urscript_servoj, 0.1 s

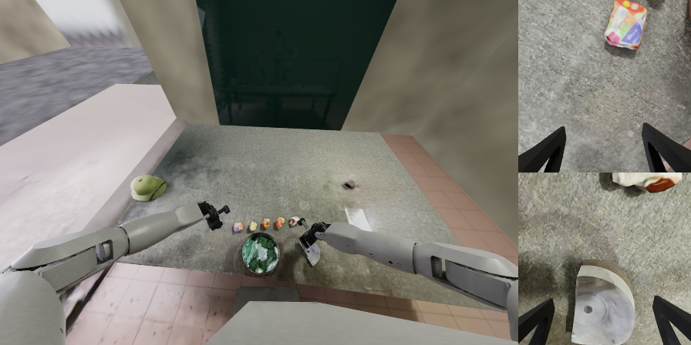R joints -37 -47 92 83 -69 -38 -12, 416 -227 106, 11 10 -99, 61 -79 -1, 88. L joints 44 54 -90 -79 35 37 24, 483 323 161, 6 -12 -99, -86 -52 1, 66. Torso joints -46. Base. Camera 158 60 1047, 63 1 -77, 1 -100 0
servoj([-0.6519, -0.8264, 1.6029, 1.4439, -1.1972, -0.6650, -0.2129]) # right
rq_move(6) # right
servoj([0.7721, 0.9345, -1.5722, -1.3711, 0.6056, 0.6399, 0.4221]) # left
rq_move(67) # left
set_torso([-0.046])
set_base([0.000, 0.000, 0.0000])

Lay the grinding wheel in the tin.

servoj([-0.6454, -0.8182, 1.6330, 1.3932, -1.1590, -0.6355, -0.1779]) # right
rq_move(0) # right
rq_move(65) # left
set_base([0.000, 0.000, 0.0002])
